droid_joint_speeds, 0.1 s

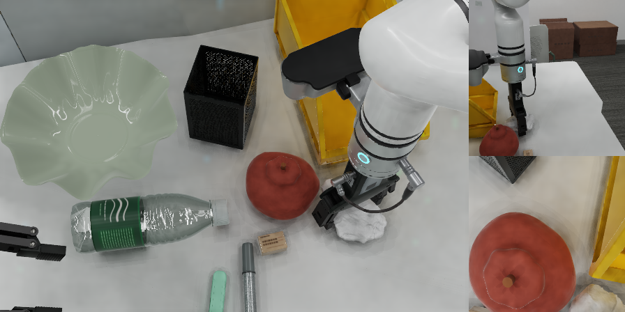R joints 62 114 -98 -33 -143 -78 188, 399 -160 23, 0 -1 -100, 25 -97 1, 61. L joints -40 -92 66 33 99 112 -69, 320 153 215, -13 -86 -49, -99 15 0, 38. Camera 165 35 666, 46 -10 -88, -22 -98 0

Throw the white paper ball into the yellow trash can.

[0.00, 0.00, 0.00, 0.01, 0.00, 0.01, 0.00, 0.00, 0.00, 0.00, 0.00, 0.00, 0.00, 0.00, 0.00, 0.40]
